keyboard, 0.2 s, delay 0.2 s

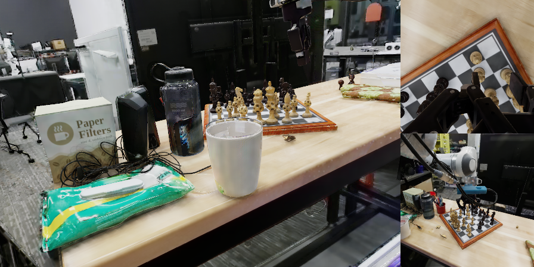R 292 75 779, 16 98 -7, -56 3 -83, 42. Camera 266, -3 33 94, 100 9 0

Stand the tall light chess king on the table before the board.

> a19 f1 s3 q2 j1 x1
